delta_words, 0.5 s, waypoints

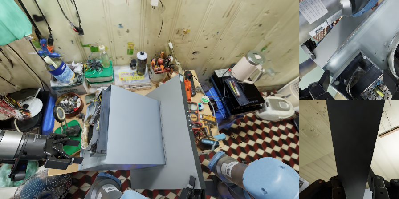R 234 625 10, 22 -35 91, -82 -57 -2, 39. L -188 576 96, 80 60 2, -44 56 70, 87. Camera 979, 8 87 48, 100 -9 0

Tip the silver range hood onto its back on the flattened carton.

R right 1 up 1 near 1 tipaway 0 open 13 L up 1 tipaway 0
